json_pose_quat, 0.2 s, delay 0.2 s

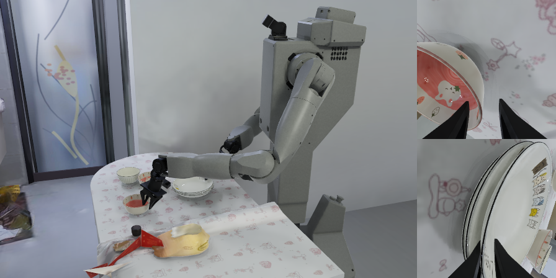R 394 -85 53, 63 31 -71, 65 28 71, 13. L 691 147 57, 34 -9 -93, -73 61 -32, 33. Base. Head -14 57. Camera 625 1649 906, -13 -93 -34, -99 13 0
{"right": {"position": [0.394, -0.085, 0.053], "rotation": [0.197, 0.501, 0.776, 0.328], "gripper": 0.013}, "left": {"position": [0.691, 0.147, 0.057], "rotation": [0.138, -0.429, 0.885, -0.116], "gripper": 0.033}, "base": [0.000, 0.000, 0.000], "head": [-0.244, 0.995]}

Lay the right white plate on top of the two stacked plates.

{"right": {"position": [0.372, -0.091, 0.070], "rotation": [0.194, 0.501, 0.774, 0.335], "gripper": 0.012}, "left": {"position": [0.693, 0.146, 0.057], "rotation": [0.140, -0.428, 0.885, -0.120], "gripper": 0.000}, "base": [0.000, 0.000, 0.001]}
